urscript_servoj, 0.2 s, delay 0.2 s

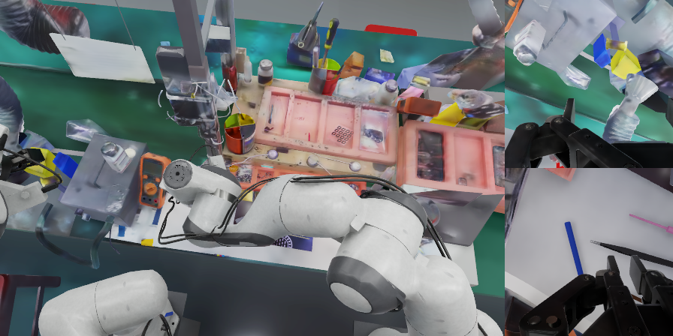R joints 48 36 17 -99 -26 134 -37, 337 239 78, 15 -3 -99, -90 -43 -12, 19. L joints 25 -64 16 -153 15 118 -3, 243 601 425, 38 26 -89, -57 82 0, 87. Camera -12 38 1136, 42 6 -90, 15 -99 0
servoj([0.8351, 0.6308, 0.2882, -1.7210, -0.4496, 2.3368, -0.6538]) # right
rq_move(201) # right
servoj([0.4439, -1.1199, 0.2846, -2.6787, 0.2573, 2.0559, -0.0537]) # left
rq_move(1) # left

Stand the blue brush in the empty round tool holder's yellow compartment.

servoj([0.8926, 0.8089, 0.2828, -1.4645, -0.4973, 2.2408, -0.7781]) # right
rq_move(200) # right
